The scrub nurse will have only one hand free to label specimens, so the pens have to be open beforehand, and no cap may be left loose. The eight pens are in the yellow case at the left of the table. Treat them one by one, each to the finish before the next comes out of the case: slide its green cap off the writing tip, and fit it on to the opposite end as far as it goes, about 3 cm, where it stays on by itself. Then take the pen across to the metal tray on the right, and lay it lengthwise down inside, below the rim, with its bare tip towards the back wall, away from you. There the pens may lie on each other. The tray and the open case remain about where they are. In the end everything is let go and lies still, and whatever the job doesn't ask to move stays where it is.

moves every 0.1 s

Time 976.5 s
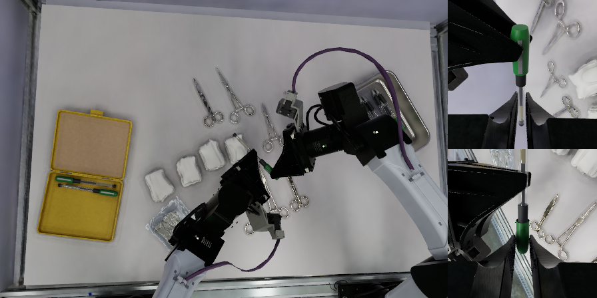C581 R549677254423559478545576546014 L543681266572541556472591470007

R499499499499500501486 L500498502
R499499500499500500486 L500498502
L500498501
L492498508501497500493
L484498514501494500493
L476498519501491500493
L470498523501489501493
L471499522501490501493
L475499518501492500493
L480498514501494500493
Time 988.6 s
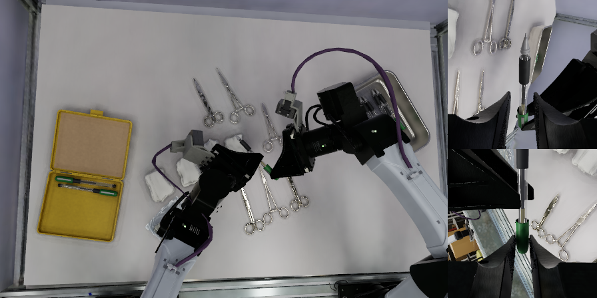C581 R549678254423559477545577546014 L541681266554548569533413535024

R536498513502502497490 L465484478500500502500
R545498514503504495490 L459489479496500505500
R549500513502505492490 L458499480492501510500
R548503509503505489490 L457509479489502513500
R548502506503505487490 L455516478486503515500
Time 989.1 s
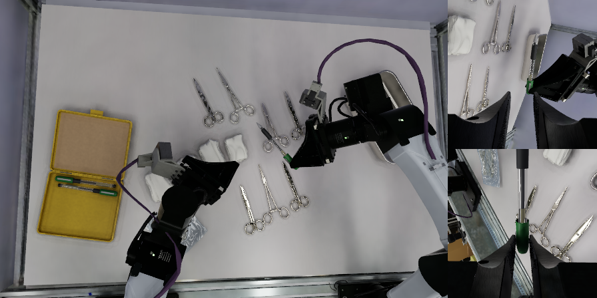C581 R561678260424562483550573547014 L525673261548551572534414538024

R549499507505505487490 L455515479484503515500
R550497507506506487490 L456513481484503515500
R552494507507506486490 L457508484484503513500
R552494505507506486490 L457506484484503512500
R552496503506506485490 L456506484484503512500
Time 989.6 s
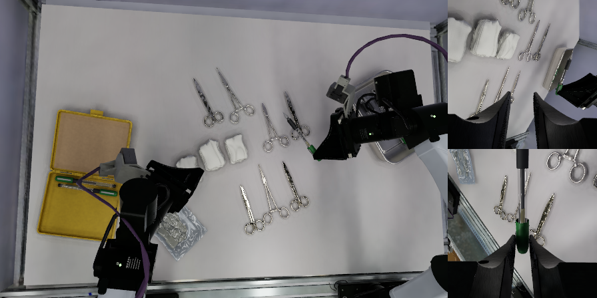C581 R576679266430572494561563549014 L506676258535568564543427554024

R553499502506506485490 L457507484483502511500
R555500501505507485490 L457507484482501510500
R553501500505506485490 L460509485482501509500
R555502500505506484490 L459512487480499509500
R556502499505506484490 L459513487480498508500
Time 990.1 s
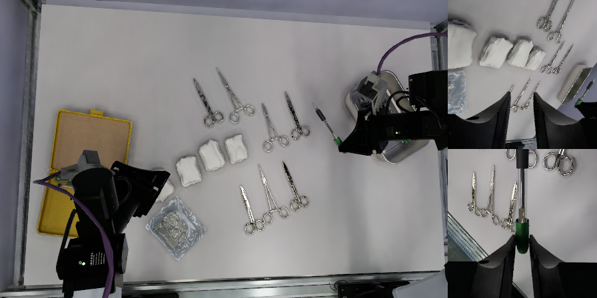C581 R592678270440580506571550549014 L488677255523581554545442568024

R552503498505506485490 L462511488481498508500
R554502499505506484490 L460511488482496508500
R555502500506505484490 L458512488481495508500
R551501501506505485490 L461511489483495507500
R554502501507504484490 L459513490482494507500
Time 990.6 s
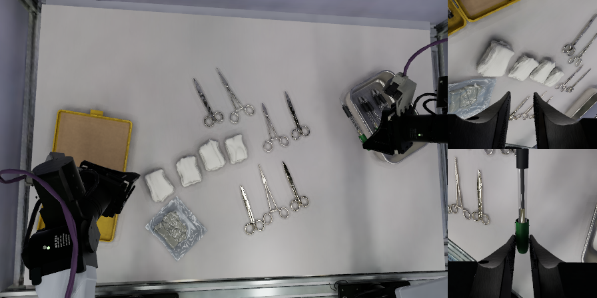C581 R607680272452586515580536548014 L472680253511591541542458581024

R555502502508504484490 L458514490482493508500
R552502502508504485490 L460513490483493507500
R553503503508504484490 L459516490484492508500
R554503504508504484490 L458518489484491507500
R552503504507503484490 L460518490484492507500
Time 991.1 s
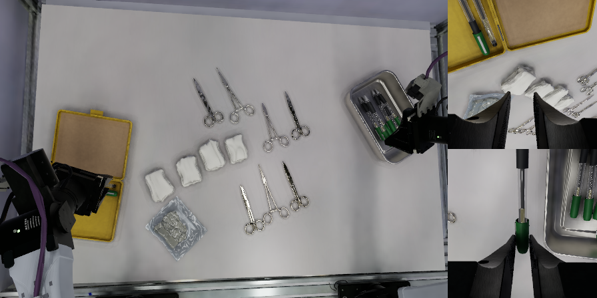C581 R623681275464590525585521548014 L456685252499596528533474591024

R553505504507503485490 L459523492485491507500
R553506503507502485490 L462526492485491507500
R550507502507502485490 L464528492486491507500
R540504501505502487490 L472521495489494506500
R533504501504501490490 L478520498493495505500
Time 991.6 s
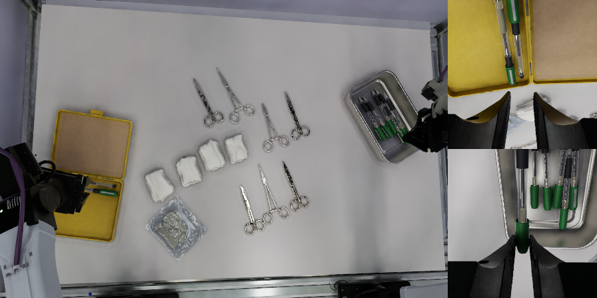C581 R637685278474591532587508548014 L444695249490599513524490597024

R528505501503501492490 L484518500495496504500
R527508499502502494490 L487519500495496504500
R525511497500502495490 L490522497494496502500
R522512496499502495490 L492523494493496501500
R519512496499502496490 L495522492493496500500
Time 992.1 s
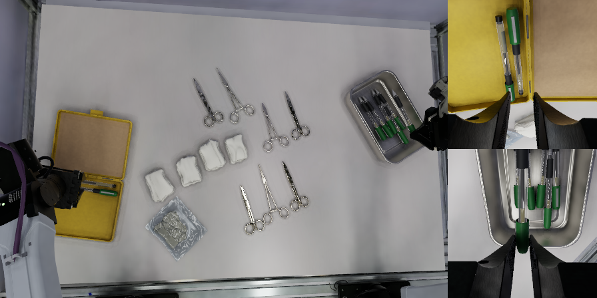C581 R642685280477590537587503549014 L440699251484598512522492597024

R518514495498502496490 L495520492493496500500
R518515494497503497490 L496519491494496500500
R518515494497503497490 L496519491494496500500
R517516495497503497490 L496519490493496499500
R514516495496502497490 L497516491493497499500
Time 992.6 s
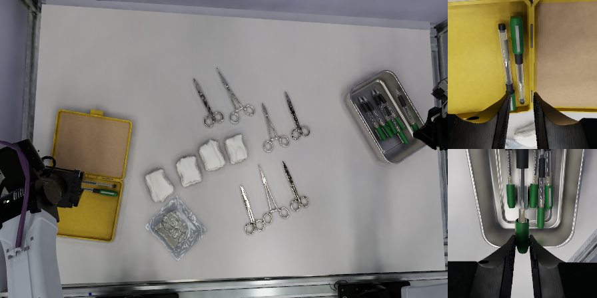C581 R644686281478590538587501549014 L439702251482598511520493598024

R512516494496502498490 L498513491494498498500
R511516493495503498490 L499510491494498498500
R511514493496503498490 L499509491494498498500
R511513493496503498490 L500509490494498498500
R511513493496503498490 L500509490494498498500
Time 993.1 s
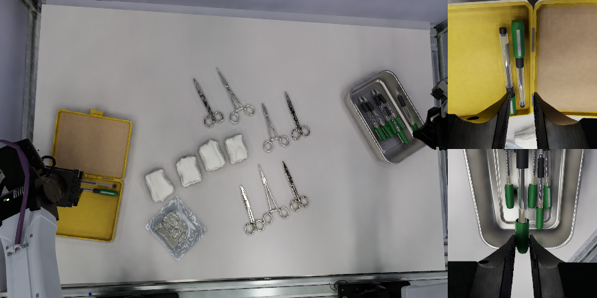C581 R645687281478590538587501549014 L438704251482598510519494598024

R510512493496503498490 L500508491494498498500
R507509495497502498490 L501506492495499499500
R503505497 L502502494497500499500
L501499497
L501498499
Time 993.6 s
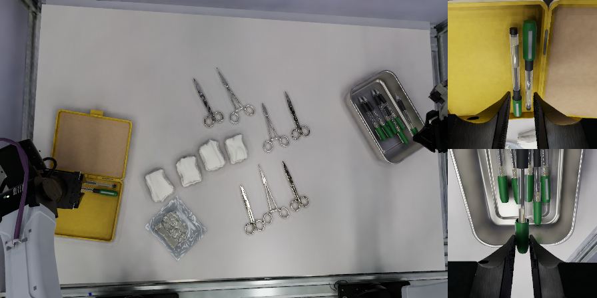C581 R648690279481592535588501547014 L439706248483598505518498598024

R499498501
R499498501
R499498501 L500498501
R499498501 L500498501
R499498501 L500498501
R499498501 L500498501
R499498500 L500498501
R499498500 L500498501
R499498500 L500498501
R499498501 L500498501
R499498501 L500499501
R500498500
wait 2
R499498500
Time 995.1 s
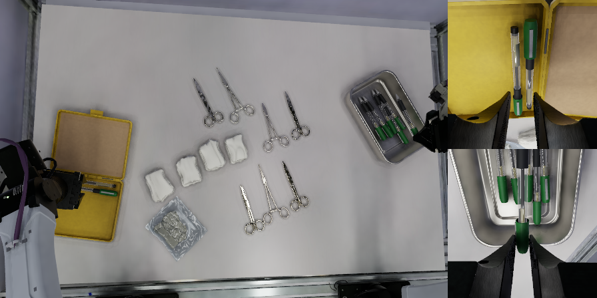C581 R648690279481592535588500547014 L439706248483598505518498598024

hold
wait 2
R500513501500499500490 L501509498497500499491
R500525501500497500490 L502515496495500498491
R500528501 L503517496494500497493
R499534500 L503521494493500496500
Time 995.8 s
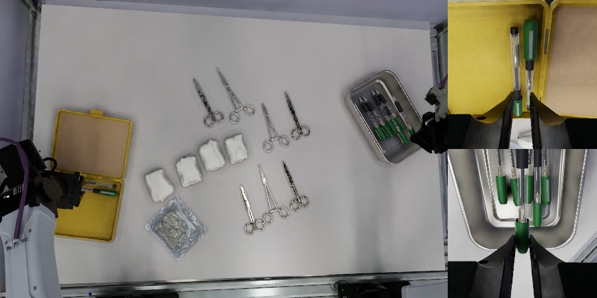C581 R648694279481592535588500548014 L439707248484599504518499598016

R499533502 L504523493492500496500
R500534502500498501490 L504522493492500496500
R500531502 L503520494493500497500
R499527502 L503518494494500497500
R499524501 L503517494494500497500
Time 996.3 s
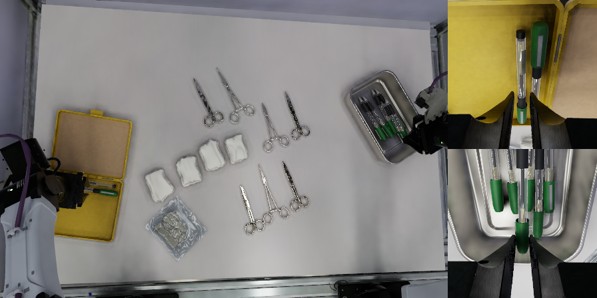C581 R648701279481592535587499549014 L439711247486599499518504598016

R499522500 L503516494494500497500
R498522499 L504517493494500497500
R498522499 L503517493494500497500
R498521499 L503514494495500497500
R498520498 L503513495495500498500
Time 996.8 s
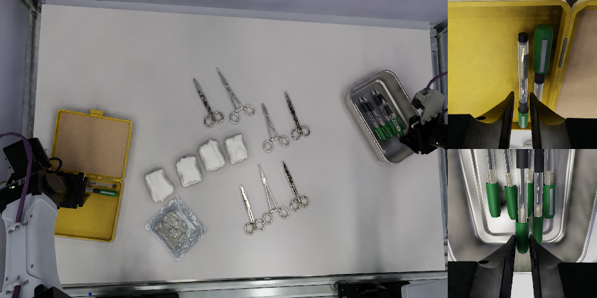C581 R648705280481591536587498550014 L440713246487599497518505598016

R498518498 L503511495496500498500
R497515497 L503510495496500498500
R498514497498499502490 L503510495496500498500
R497514497498499502490 L503510495496500498500
R497514497498499502490 L503509495496500498500
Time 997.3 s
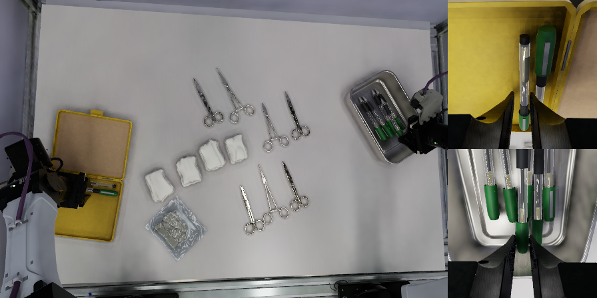C581 R648706280481591537587498550014 L440714246488599496518507598016

R497512496498500502490 L502506496497500499500
R498508497 L502505497
L502505497
L502505497
L502505497
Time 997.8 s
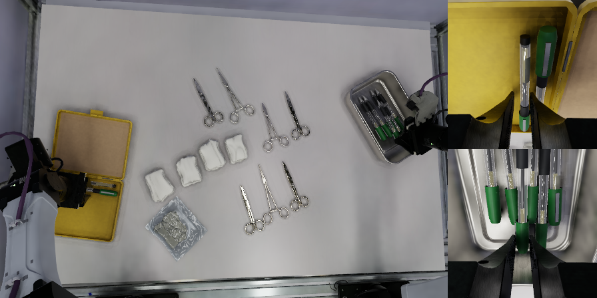C581 R647708279479591535586500550015 L440714246488599495518507598016

L502505497
L502505497
R500501498499500500514 L502505497498500499483
R500501498499500500507 L502505497498500499483
R500501498499500500506 L502505495497500499490
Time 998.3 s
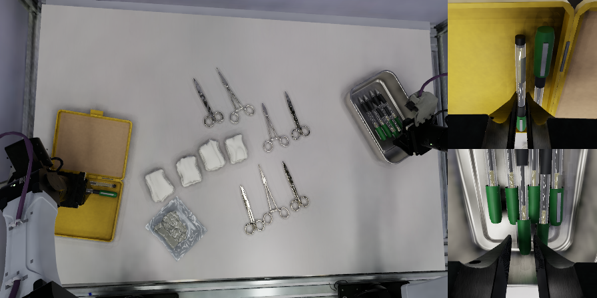C581 R647709279479591535586500550023 L440714246488599496518506598007

L502505495497500499493
R501498501 L502505495497500499493
R501498501 L502505495497500499493
R501498501 L502505495497500499493
R497477500 L505483497497500499493
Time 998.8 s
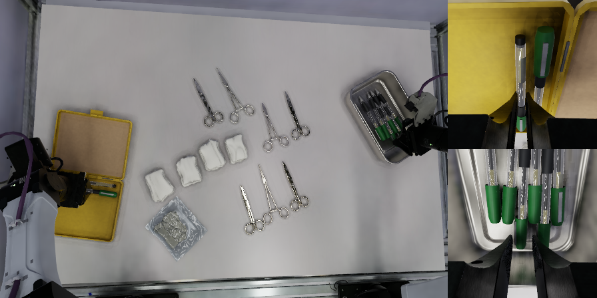C581 R647709279479592534586501550021 L440714246488599496518506598007

R493455499 L508461498497501499493
R481438498499500503500 L519443504503505496493
R470426498498501506500 L526429513510509494493
R453426493496500510515 L541427520517512491493
R440434487493500514515 L552430523520515489493
